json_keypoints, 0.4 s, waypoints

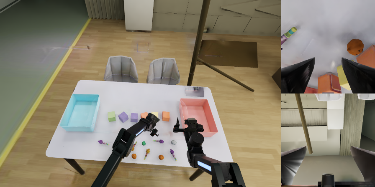R 400 -270 359, 99 -4 -13, 4 100 1, 84. L 486 -88 61, 27 -25 -93, 75 66 4, 47. Camera -42 35 1152, 64 -4 -77, -4 -100 2
{"right": {"points": [281.0, -265.0, 375.1, 397.7, -321.7, 358.6, 402.1, -218.0, 359.8]}, "left": {"points": [452.9, -58.0, 172.5, 510.6, -66.0, 62.4, 460.9, -110.3, 59.7]}}

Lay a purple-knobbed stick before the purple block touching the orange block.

{"right": {"points": [280.9, -265.0, 375.2, 397.6, -321.6, 358.8, 401.9, -217.9, 360.0]}, "left": {"points": [419.5, -88.2, 182.9, 445.6, -138.2, 72.9, 386.2, -133.7, 72.9]}}
